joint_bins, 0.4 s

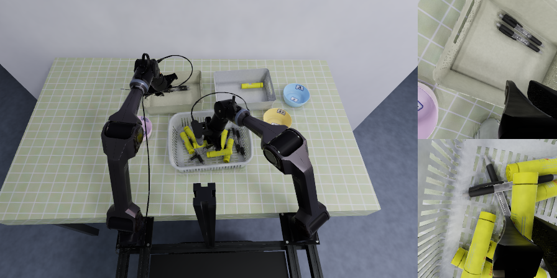R joints 36 124 -94 22 61 -80, 314 35 46, -7 31 -95, 96 29 2, 23. L joints -10 122 -116 -2 64 -39, 519 212 123, 33 -5 -94, 47 -86 21, 21. Camera -138 14 894, 48 2 -87, 0 -100 -2

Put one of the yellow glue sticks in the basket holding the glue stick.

137 112 116 103 139 151 34 128 128 128 128 128 128 56
